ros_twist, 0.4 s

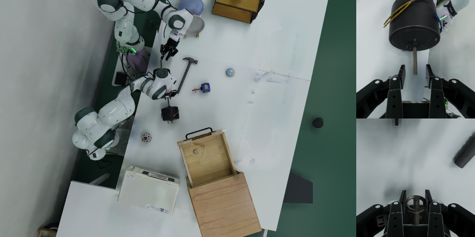R 376 8 59, 11 -24 -96, 93 37 1, 32. L 285 270 92, -30 -75 -59, -74 -20 64, 40. Camera 503 -193 1554, -1 5 -100, 97 25 0

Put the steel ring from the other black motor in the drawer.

right_twist: {linear: {x: 0.023, y: -0.017, z: 0.161}, angular: {x: 0.05, y: 0.02, z: -0.21}}
right_gripper: {position: 0.000}
left_twist: {linear: {x: 0.000, y: 0.000, z: 0.000}, angular: {x: 0.00, y: 0.00, z: 0.00}}
left_gripper: {position: 0.040}
